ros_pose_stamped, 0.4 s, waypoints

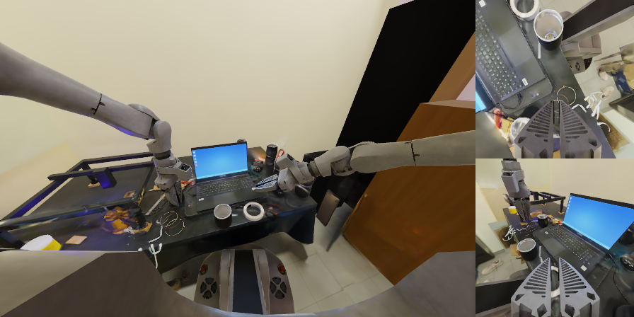R 251 -68 168, 28 74 -61, 94 -35 0, 18. L 200 302 130, -1 1 -100, -98 22 1, 12. Base. Camera -236 26 613, 86 0 -51, 0 -100 0
right_pose: {position: {x: 0.2510, y: -0.0683, z: 0.1684}, orientation: {x: -0.738, y: -0.512, z: -0.362, w: 0.250}}
right_gripper: {position: 0.0180}
left_pose: {position: {x: 0.1996, y: 0.3021, z: 0.1302}, orientation: {x: -0.625, y: 0.781, z: 0.006, w: 0.001}}
left_gripper: {position: 0.0120}
base: {forward: 0.0000, left: 0.0000, turn_left: 0.000}

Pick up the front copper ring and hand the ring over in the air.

right_pose: {position: {x: 0.2512, y: -0.0683, z: 0.1685}, orientation: {x: -0.738, y: -0.512, z: -0.362, w: 0.250}}
right_gripper: {position: 0.0185}
left_pose: {position: {x: 0.2048, y: 0.3140, z: 0.1015}, orientation: {x: -0.602, y: 0.799, z: 0.000, w: 0.004}}
left_gripper: {position: 0.0126}
